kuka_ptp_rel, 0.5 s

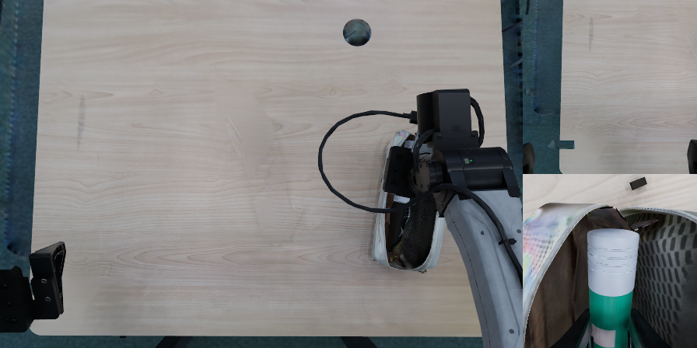R joints 3 109 83 -59 1 13, 375 -217 77, 9 -2 -100, -18 -98 0, 24. L joints 13 76 98 -85 6 10, 269 274 312, 47 0 -88, 2 -100 1, 98. Camera 300 3 860, 10 1 -100, 0 -100 -1

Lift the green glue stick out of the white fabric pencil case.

R: PTP_REL {A1 -0.47, A2 -1.17, A3 4.55, A4 -5.87, A5 -0.10, A6 -0.52}
R: GRIP(0.0)
L: PTP_REL {A1 -3.43, A2 -5.60, A3 -10.13, A4 11.04, A5 2.29, A6 1.68}
L: GRIP(93.2)
